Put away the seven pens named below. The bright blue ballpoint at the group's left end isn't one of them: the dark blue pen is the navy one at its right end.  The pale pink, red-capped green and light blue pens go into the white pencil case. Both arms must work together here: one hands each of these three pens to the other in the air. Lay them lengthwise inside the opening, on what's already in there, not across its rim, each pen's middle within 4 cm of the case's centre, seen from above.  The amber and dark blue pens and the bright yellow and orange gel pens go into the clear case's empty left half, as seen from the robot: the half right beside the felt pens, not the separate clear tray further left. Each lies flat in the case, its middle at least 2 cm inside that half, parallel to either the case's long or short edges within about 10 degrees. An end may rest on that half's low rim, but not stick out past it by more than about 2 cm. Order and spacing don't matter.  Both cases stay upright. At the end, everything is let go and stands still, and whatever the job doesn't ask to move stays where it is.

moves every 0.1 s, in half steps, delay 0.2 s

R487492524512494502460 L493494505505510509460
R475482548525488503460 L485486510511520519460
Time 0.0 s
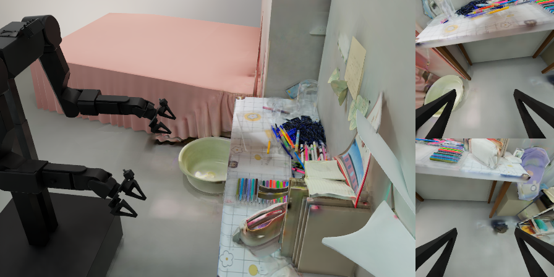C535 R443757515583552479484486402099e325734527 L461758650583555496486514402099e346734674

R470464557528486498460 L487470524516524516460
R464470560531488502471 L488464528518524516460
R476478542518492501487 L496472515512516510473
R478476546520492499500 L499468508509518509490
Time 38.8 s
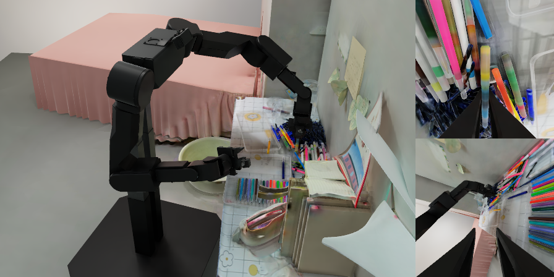C535 R534726556568514572519592465035e425736528 L600764627499600499403500524011e559663658

L516446499
L509428495
Re499498485 L497420497496498499490
Re499498484 L500440506495496498490
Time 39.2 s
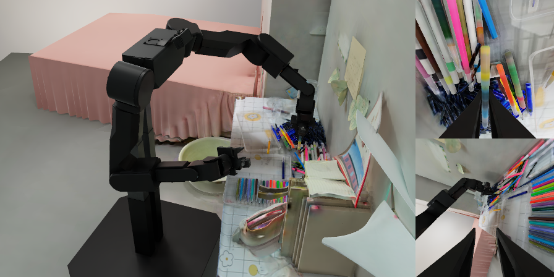C535 R534726556568514572519592465035e425736528 L602759626499600501403499524011e559660658

R496502501 L490450484490486501490
L472452463484476508490
L467462452481476507490
L465470453479470507490
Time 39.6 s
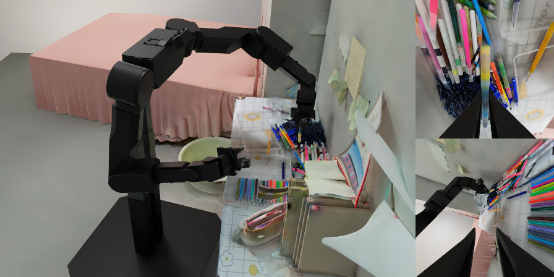C535 R534726556568514572519592464035e425736526 L600750625497600499402497518011e558655662

L460478452480470509490
L453484450481472511490
L450488454481472511490
L451484451479472512490
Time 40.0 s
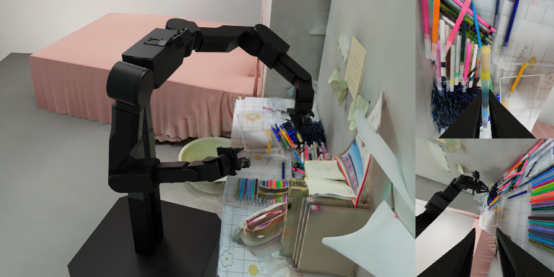C535 R534726556568514572519592465035e425736526 L594744612494598483401492493011e556655668

L452482453481472511490
L453482450481472511490
L450482447479472512490
L451482449478472510490
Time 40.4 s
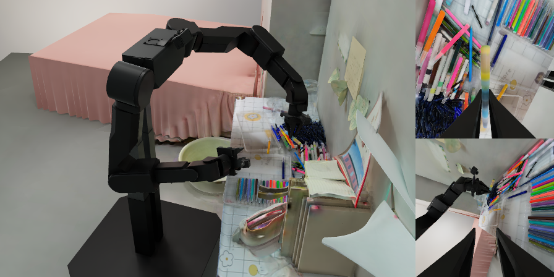C535 R534726556568514572519592465035e425736526 L587742602493595470405484474011e554657672

R513512519501506497500 L450480452479472512490
R527526535503510497500 L450478452481472511490
R535544553506512500500e514506535 L453478450480472509490
R540546562510514499500e518506540 L449478445479474512490
